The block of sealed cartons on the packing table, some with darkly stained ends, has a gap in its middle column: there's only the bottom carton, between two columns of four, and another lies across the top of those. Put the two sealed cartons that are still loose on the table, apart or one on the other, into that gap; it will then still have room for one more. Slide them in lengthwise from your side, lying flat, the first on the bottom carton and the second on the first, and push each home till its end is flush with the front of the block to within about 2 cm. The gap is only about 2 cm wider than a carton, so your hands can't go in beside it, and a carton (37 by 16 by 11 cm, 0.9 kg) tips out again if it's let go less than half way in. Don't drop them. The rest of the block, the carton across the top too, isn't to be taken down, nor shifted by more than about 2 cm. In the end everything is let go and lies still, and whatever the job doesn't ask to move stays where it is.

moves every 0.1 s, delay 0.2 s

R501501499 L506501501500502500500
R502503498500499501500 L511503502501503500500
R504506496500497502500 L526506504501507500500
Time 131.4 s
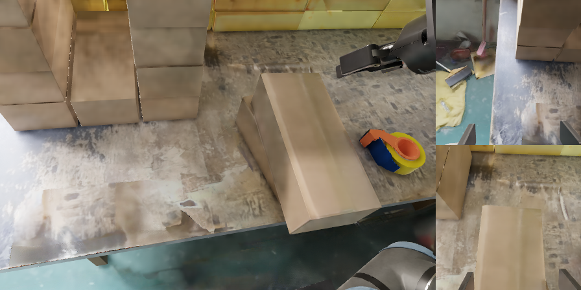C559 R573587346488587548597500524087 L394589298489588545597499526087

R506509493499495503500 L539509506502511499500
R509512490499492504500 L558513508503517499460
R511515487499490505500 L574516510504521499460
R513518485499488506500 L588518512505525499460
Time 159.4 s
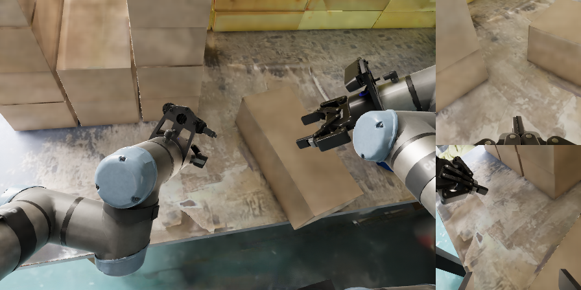C559 R564632341432573504537529589088 L508650342531571563587506451000

R583539492494493497500 L606508468500536503500
R579542492494493497500 L601512469500537503500
R568541493494494497500 L587515473499534503500
R559539494495495498500 L574517476499530502500
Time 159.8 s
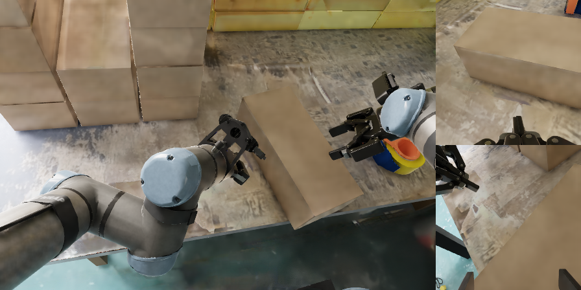C559 R585641339434575497533532589088 L534650334546572552569508428000

R544531495496496498500 L555515481499523502500
R532525497497497499500 L539513486500518501500
R520516498498498499500 L524509491500511501500
R511510499 L514506494500507501500
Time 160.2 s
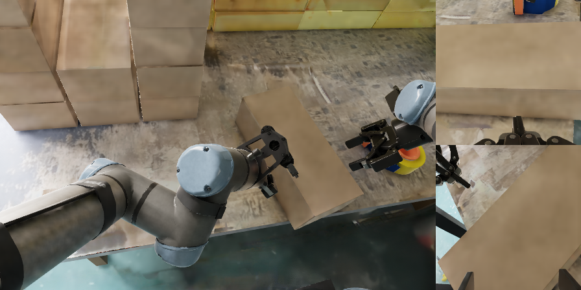C559 R599650338436576491530536589088 L553654329556574538548508413000

R506505500 L507504497500504500500
R503503500 L504502498
R502501500 L502501499
hold
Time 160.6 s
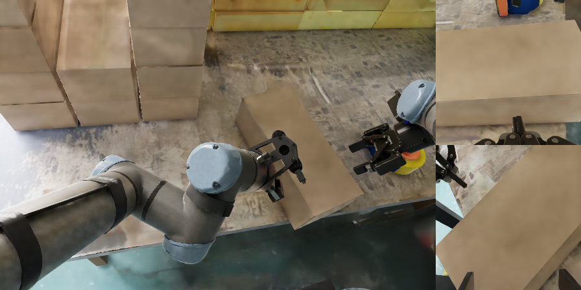C559 R603653337436576489529536589088 L557655327558574534542509410000

hold
hold
hold
hold
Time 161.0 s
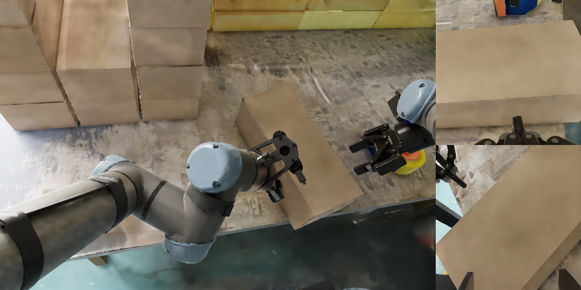C559 R603653337436576489529537589088 L558656327559574533541509409000

R499504500 L501504500
R499508499 L502508500
R498518498 L505518501
R496528497 L508527501
R493532496 L510532502
R491534495 L511534503
R489529495 L512529504
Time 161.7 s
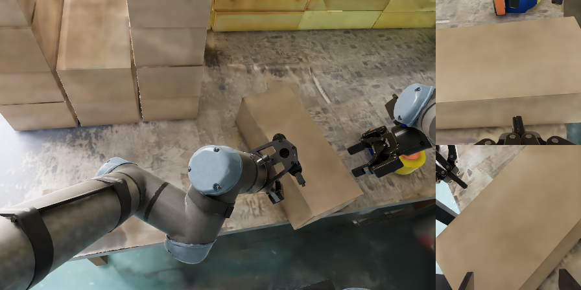C559 R603656337437577489529536589088 L559659327559574533541509409000

R488523494 L512523505
R488516494 L511516505
R489510495 L510510504
R491506495 L508506503
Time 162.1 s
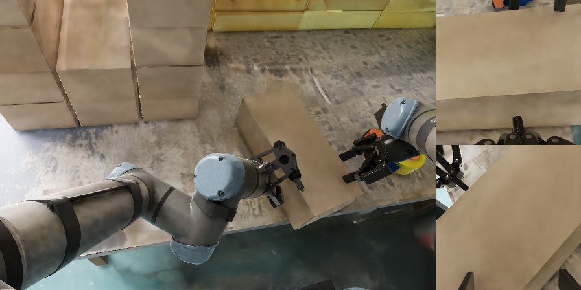C559 R601664336437577489529536589088 L561666328559574533541509409000

R493503496 L507503503
R495501498 L505501502
R496500499 L503501501
R498500499
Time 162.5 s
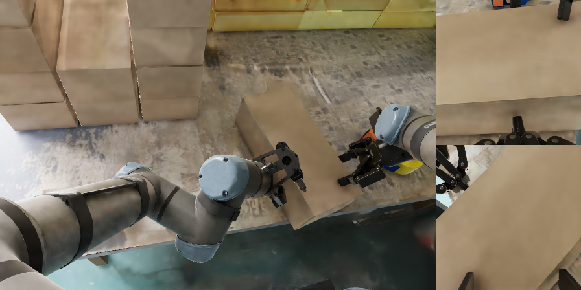C559 R599666335437576489529537589088 L564668329559574533541509409000

R498500499
R498500499
R498500499
R498500499
R498500499
R498500499
R498500499
R498500499
R498500499
R498500499
R498499499501499501500 L501498499
R499499499503499502500 L500497499
R499496499507499504500 L500494499
R499494500511500506500 L500490499
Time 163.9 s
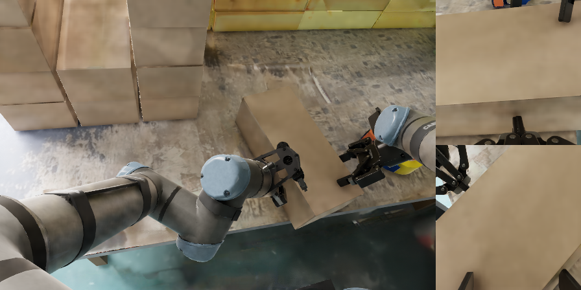C559 R599666335437577489529536589088 L564668329559574533541509409000

R498488500514500506500 L500482499
R498482500515500507500 L500475500
R494473498512500505500 L496467499
R490466496509501504500 L492461498
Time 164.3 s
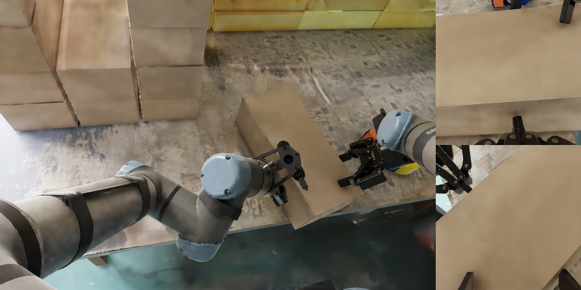C559 R598664335434575495527530591088 L564667329558574533541508409000

R480457491506502503500 L482453495502501501500
R472451488503503502500 L473447492502502501500
R460445483502503502500 L461442488503503501500
R451442479501504501500 L452439485503504501500
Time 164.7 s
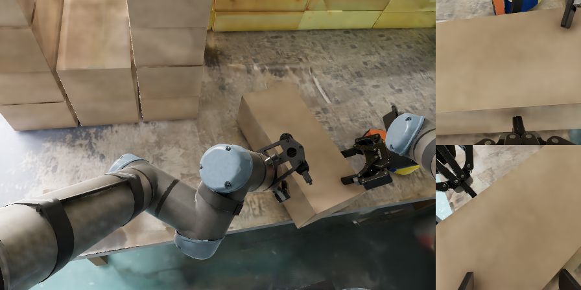C559 R597657334431573502527523593088 L562659329558574533541509409000

R443442476501504501500 L444439483503505501500
R437442474500504501500 L438440481503505501500
R432445473500504501500 L434443479503505501500
R429447472500504502500 L431445478503505501500
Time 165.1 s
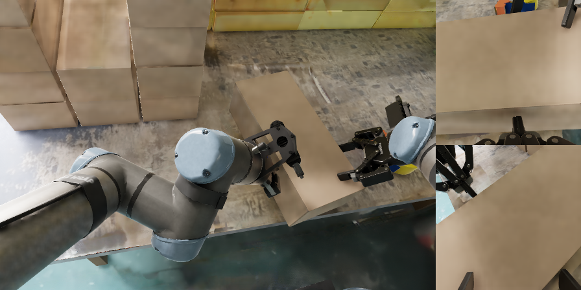C559 R586643330431572505530522593088 L551645326558574533538511408000

R426450471500504502500 L428449477503504501500
R424453471500504502500 L426451477503504501500
R422456471500504502500 L424454477503504500500
R421458471500504502500 L423457477503504500500
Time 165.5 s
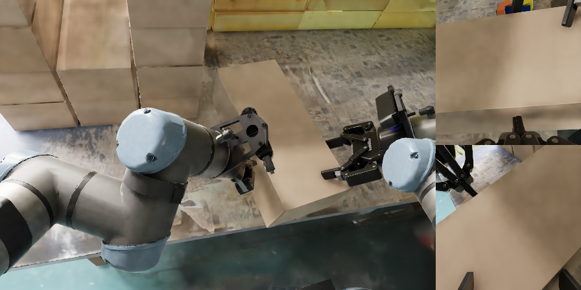C559 R569630324431572507533523592088 L534632321558574532534513407000

R424463472501504502500 L427461478503504500500
R429466474501504502500 L432466480503504500500
R442473479501503502500 L445473483503503500500
R455479483500502502500 L457479487502503500500
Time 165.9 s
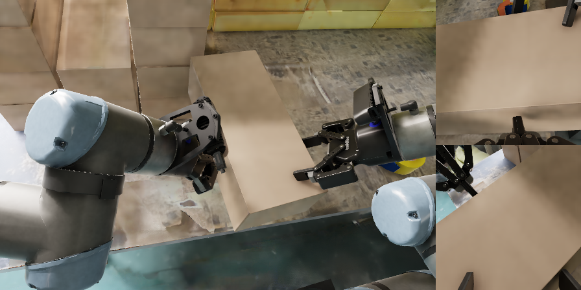C559 R551620318431571510536523590088 L515621316559574532531516406000

R470486489 L472486491
R482491493 L484491494
R490495496 L492494497
R495497497 L497496498
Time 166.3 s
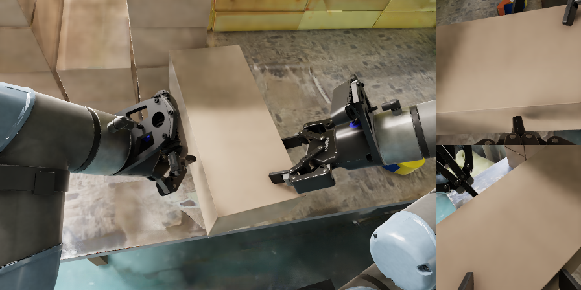C559 R540615314430571511538523590088 L504617313559574532529517406000

R497498498 L499497499
R498499499 L500497499
R498499499 L500498500
L501498500
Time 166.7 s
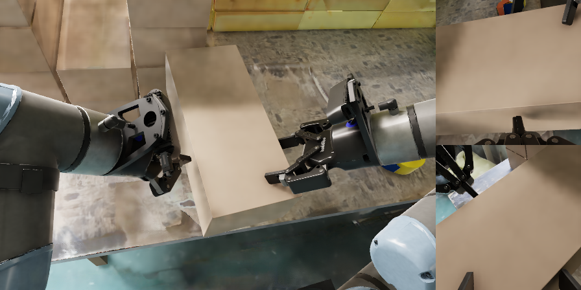C559 R537614313430571511538523590088 L502616312559574531528517406000

L501498500
L501498500
L501498500
L501498500
L501498500
L501498500
L501498500
L501498500
R496498498 L498496499
R492497497 L494495498
R483494494501501501500 L485492496
R475491492 L477489494502501500500
R466488489 L468486492
R459486488501502502500 L462484491502502500500
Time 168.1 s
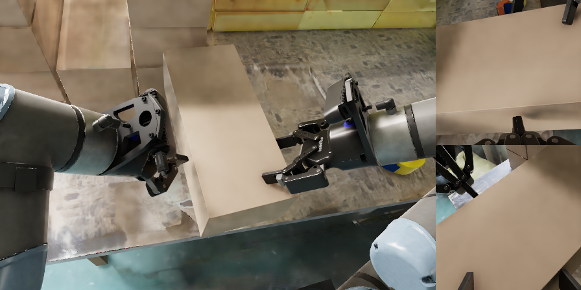C559 R536614313430570512538523589088 L500615312559574531528517406000

R455485487 L458483490502502500500
R453485486500502502500 L456483490502503500500
R452485486500502502500 L455484490502503500500
R452485487 L455484490502503500500
